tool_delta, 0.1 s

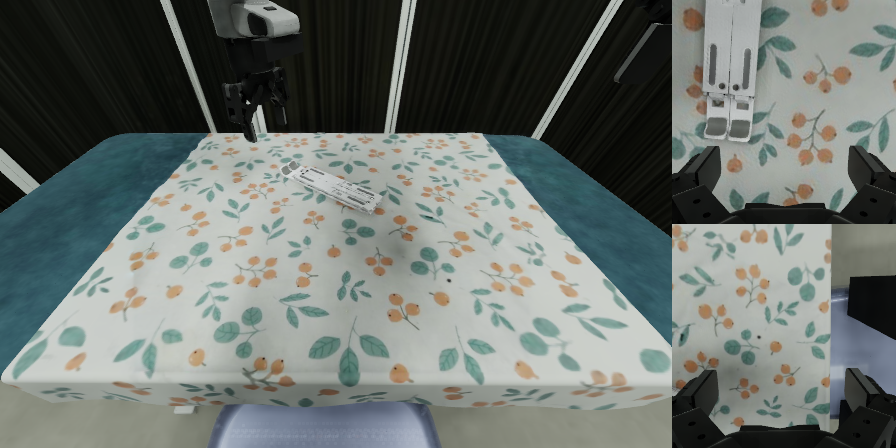R 238 53 177, -1 100 -2, -4 -2 -100, 85. L -142 215 489, 1 100 -1, -49 0 -87, 85. Camera 361, 0 71 71, 100 0 0

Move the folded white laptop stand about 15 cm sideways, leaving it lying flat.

L493461535500498508500
